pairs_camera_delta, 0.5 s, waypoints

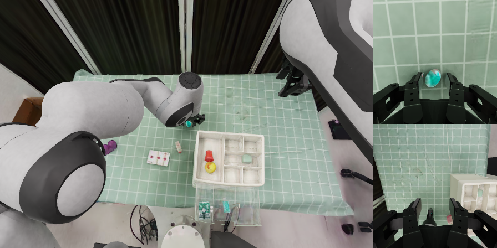R 252 -106 514, -1 38 93, -8 92 -38, 46. L 10 -5 888, -1 38 92, 99 13 -5, 39. Camera 842, 1 -38 -93

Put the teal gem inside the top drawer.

R: rotation rx=+0.2 ry=+0.2 rz=-0.2 grip=+1 | L: position x=+0 y=+0 z=-2 rotation rx=-0.2 ry=+0.0 rz=-0.1 grip=-39
